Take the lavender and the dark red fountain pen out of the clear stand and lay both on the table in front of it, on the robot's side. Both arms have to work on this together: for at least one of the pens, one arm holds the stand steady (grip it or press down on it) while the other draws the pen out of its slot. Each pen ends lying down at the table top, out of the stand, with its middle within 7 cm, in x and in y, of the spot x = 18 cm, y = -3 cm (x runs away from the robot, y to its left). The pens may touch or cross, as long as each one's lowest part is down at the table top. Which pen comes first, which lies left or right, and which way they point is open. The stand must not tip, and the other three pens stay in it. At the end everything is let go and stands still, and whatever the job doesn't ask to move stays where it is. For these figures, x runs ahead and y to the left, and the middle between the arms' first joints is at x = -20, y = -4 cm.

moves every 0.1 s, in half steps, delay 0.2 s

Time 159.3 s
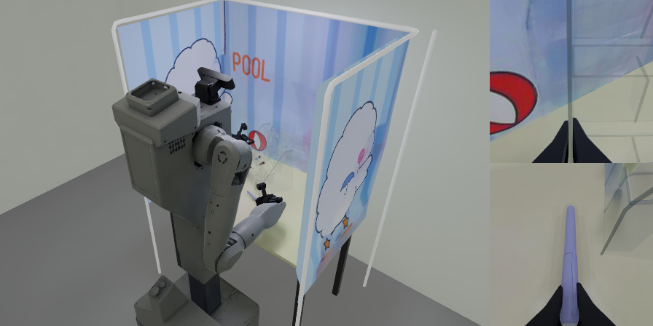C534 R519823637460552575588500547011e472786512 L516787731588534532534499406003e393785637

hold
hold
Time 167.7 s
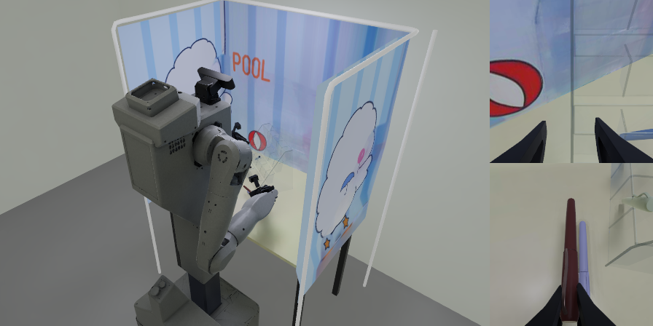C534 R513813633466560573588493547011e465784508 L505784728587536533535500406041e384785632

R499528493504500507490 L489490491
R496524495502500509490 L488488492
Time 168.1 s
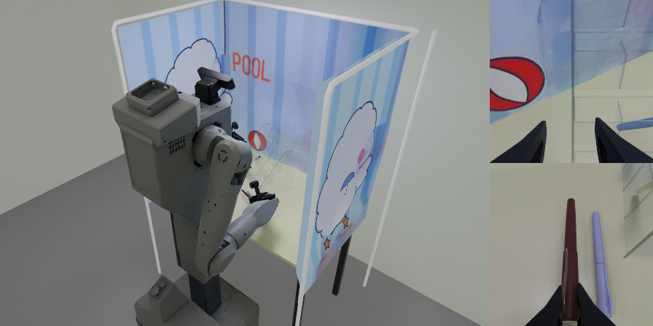C534 R512819631462557573587497548011e465783506 L502783727587536533535500406041e381784631

R500514494 L495492497
R499516496 L497492497
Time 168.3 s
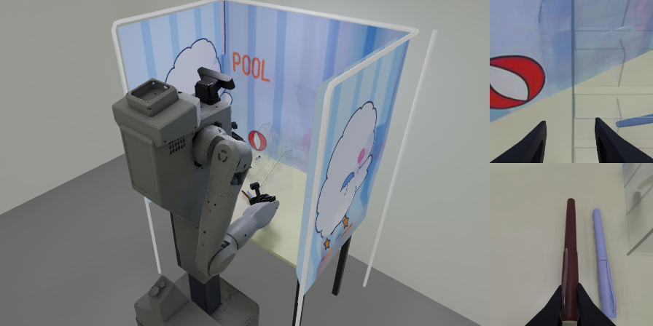C534 R512819631462555574588498547011e466783505 L501783727587536532535500406041e381784631

R500514500501500504490 L500492497
R500518500 L500494497
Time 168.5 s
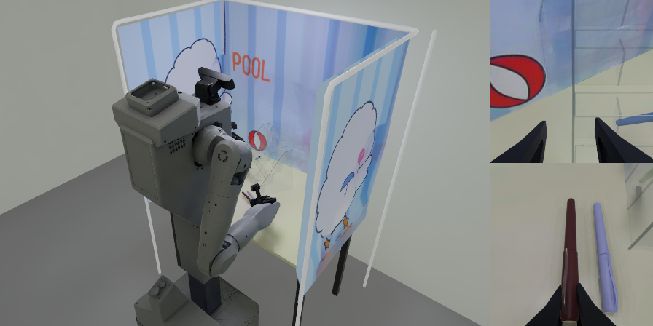C534 R512821630462556573588498548011e467783505 L501783727587536532535500406041e380784630

R500516500 L500494497
R498506501 L500494497
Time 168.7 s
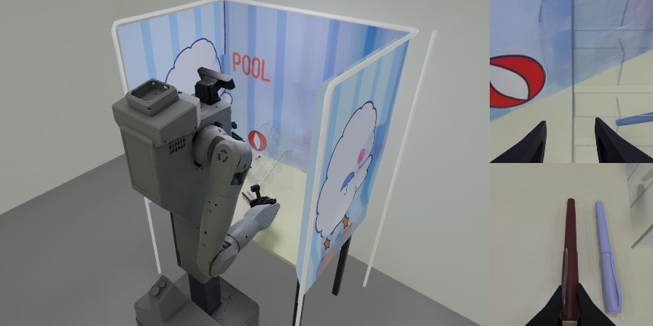C534 R512823630460555573588500548011e467783504 L501783727587536532535500406041e380784630

L500494497
L500494497
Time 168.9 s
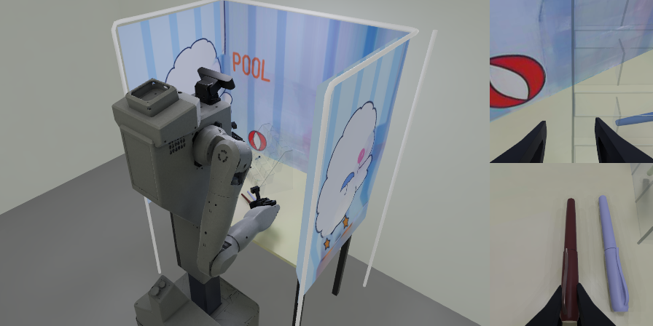C534 R512824630460555573588500548011e467783504 L501783727587536532535500406041e380784630

L500494500
hold
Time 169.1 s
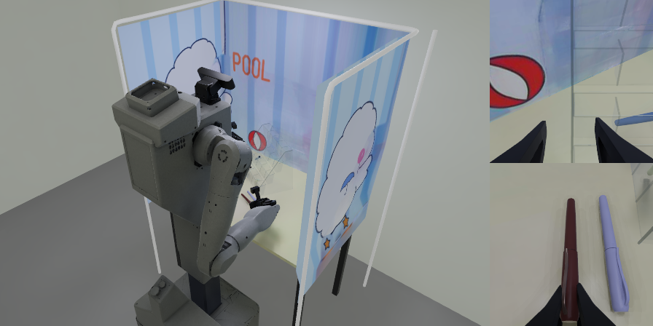C534 R512824630460555573588500548011e467783505 L501783726588536532535499406041e380784630

hold
hold
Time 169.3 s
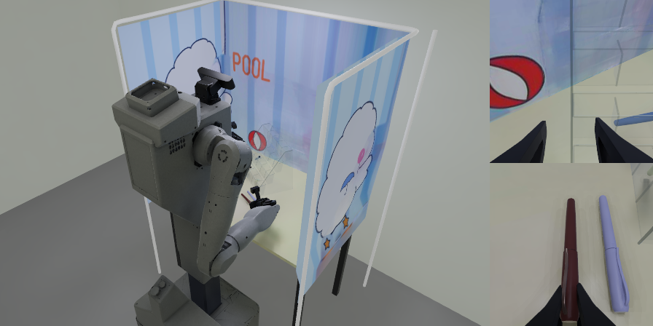C534 R511824630460555573588500548011e467783505 L501783726588536532535499406041e380784630

hold
R500502500501500502520
R500500500501500502520
R502500499500500500516
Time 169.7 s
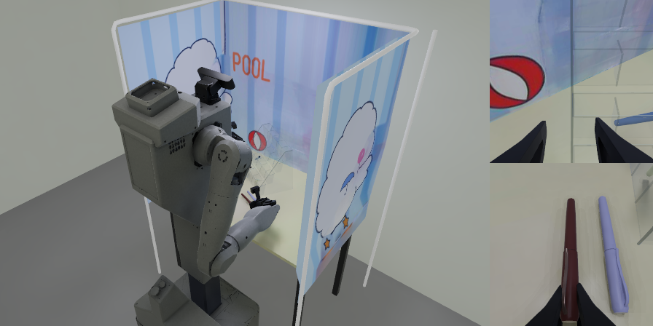C534 R511824630460554574588500548013e467783505 L501783726588536532535499406041e380784630

hold
hold
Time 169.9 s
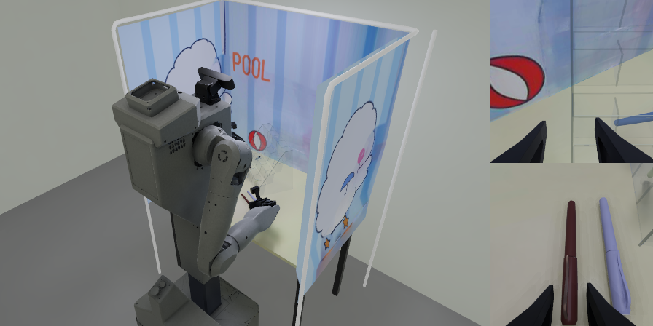C534 R511824630459554574588500548029e467783505 L501783726588536532535499406041e380784630

hold
hold
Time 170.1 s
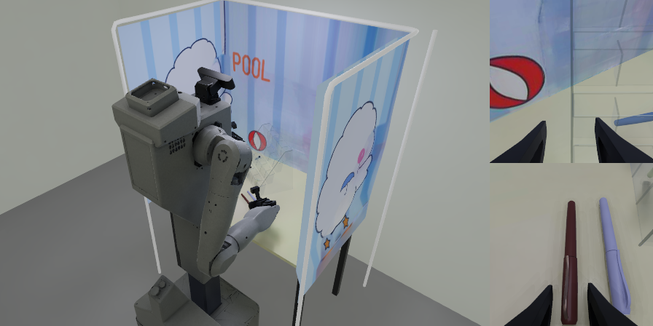C534 R511824630459554574588500548029e467783505 L501783726588536532535499406041e380784631

R505488496
R505474491
R512446474500500500506
R520424462500500500506
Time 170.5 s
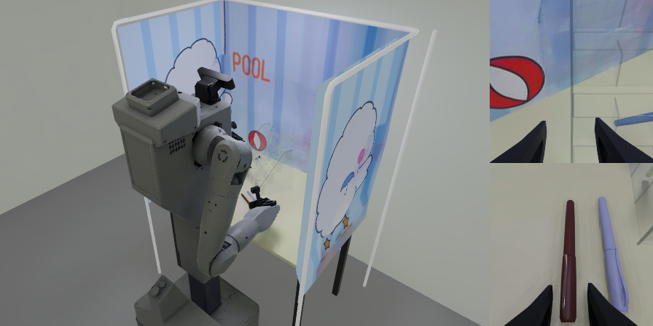C534 R512822630460554574588500548029e467783504 L501783726588536532535499406041e380784631

R519436458500500500509
R514450464500498500507
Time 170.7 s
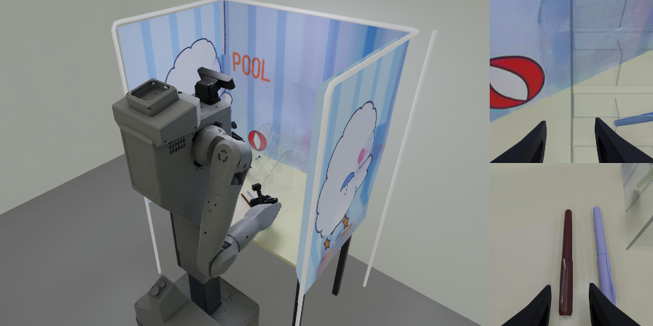C534 R514814627460554574588500547034e467782502 L501783726588536532535499406041e380784631

R502476480e512494477
R496494493e508496485
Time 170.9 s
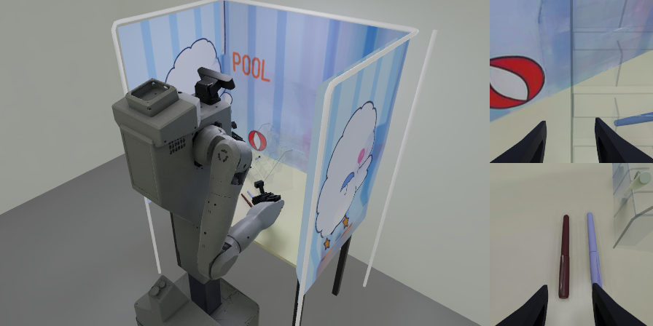C534 R517808624460553574588500548040e468782500 L501783726588536532535499406041e380784631

R499502496
R497502497
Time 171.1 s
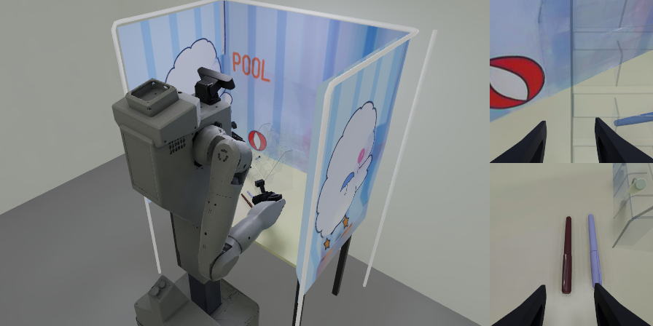C534 R517807622460554574588500548040e469781498 L501783726588536532535499406041e380784631

R496502498
R496502498
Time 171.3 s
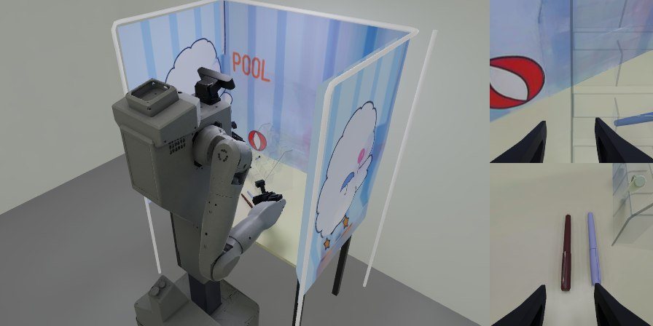C534 R517808622460554574588500548040e470781498 L501783726588536532535499406041e380784631

R496500498
hold
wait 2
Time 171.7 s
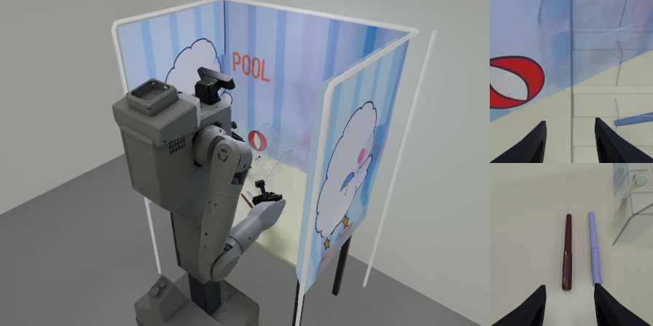C534 R517808622460554574588500548040e470781498 L501783726588536532535499406041e380784631

hold
hold
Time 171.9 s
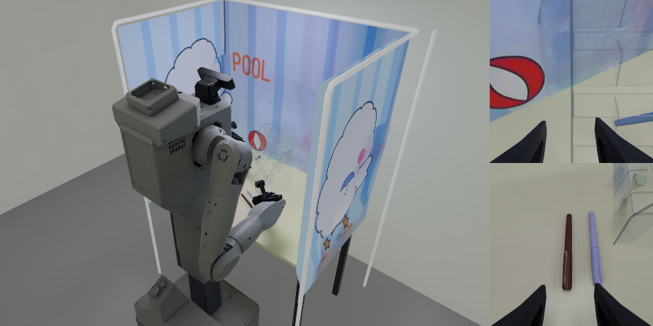C534 R517808622460554574588500548040e470781498 L501783726588536532535499406041e380784631

hold
hold
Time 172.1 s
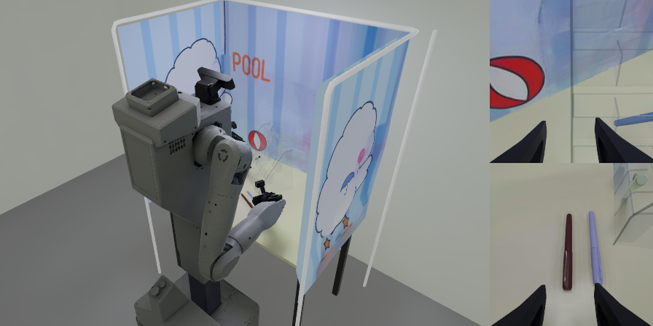C534 R517808622460554574588500548040e470781498 L501783726588536532535499406041e380784631

hold
hold
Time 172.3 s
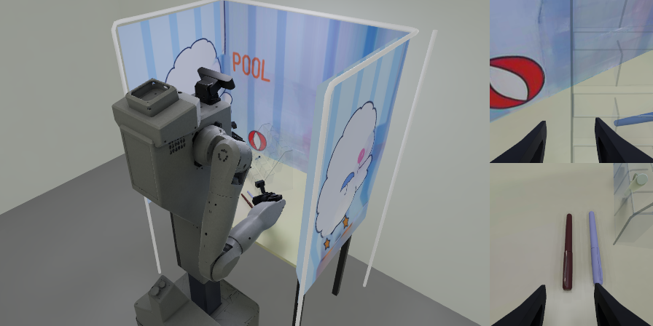C534 R517808622460554574588500548040e470781498 L501783726588536532535499406041e380784631

hold
hold
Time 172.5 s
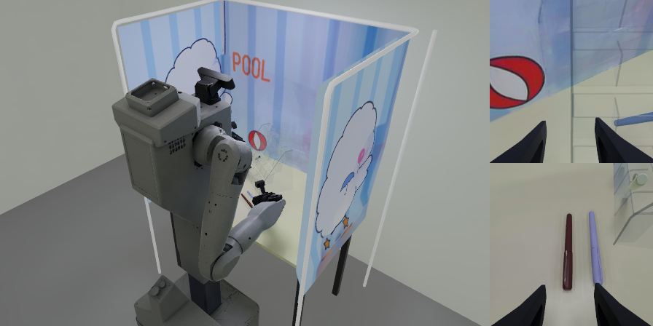C534 R517808622460554574588500548040e470781498 L501783726588536532535499406041e380784631

hold
hold
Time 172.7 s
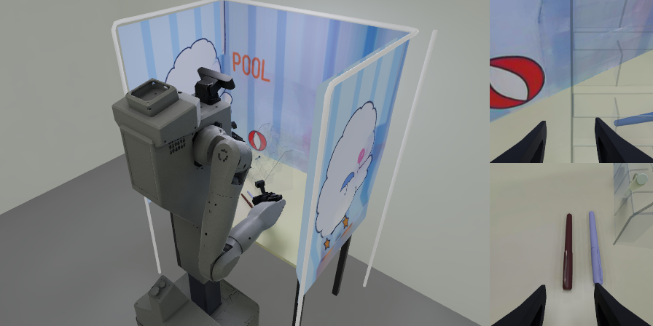C534 R517808622460554574588500548040e470781498 L501783726588536532535499406041e380784631

done
